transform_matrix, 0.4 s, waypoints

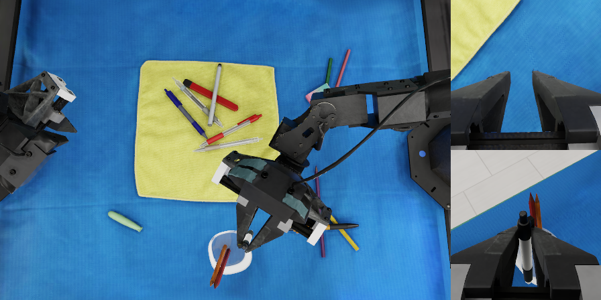R -163 -34 234, -72 41 -56, 54 84 -7, 8. L 3 253 166, 0 -37 -93, -68 68 -27, 17. Camera -162 4 791, 22 -1 -98, 1 -100 2
right matrix: -0.449 0.535 -0.716 -0.163 0.349 0.842 0.411 -0.034 0.823 -0.066 -0.565 0.234; gripper: 0.008
left matrix: -0.734 -0.679 -0.004 0.003 -0.631 0.685 -0.366 0.253 0.251 -0.266 -0.931 0.166; gripper: 0.017

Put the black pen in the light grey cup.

right matrix: -0.446 0.543 -0.712 -0.186 0.354 0.837 0.416 -0.016 0.822 -0.067 -0.565 0.220; gripper: 0.000
left matrix: -0.734 -0.679 -0.004 0.003 -0.631 0.685 -0.365 0.253 0.250 -0.265 -0.931 0.166
